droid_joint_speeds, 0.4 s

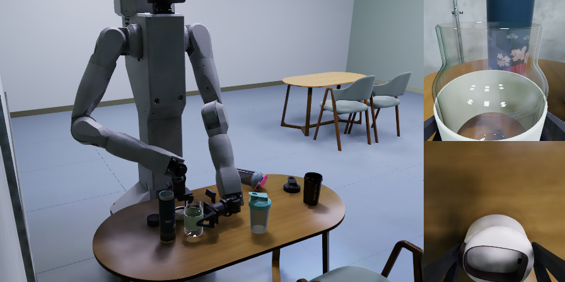R joints -22 -31 66 86 70 34 65, 400 -72 30, -1 0 -100, 1 100 0, 68. L joints 34 -1 -43 -6 35 -51 73, 558 -77 72, 13 -99 0, -99 -13 0, 81. Torso joints -243. Base. Head 0 64. Camera 1846 -672 932, -83 44 -34, 47 88 0

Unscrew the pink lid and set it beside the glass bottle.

[0.00, 0.00, 0.01, -0.02, 0.02, -0.01, -0.03, 0.00, 0.00, 0.00, 0.00, 0.00, 0.01, 0.00, 0.03, 0.00, -0.001, 0.000, 0.000, 0.000, 0.00, 0.00]
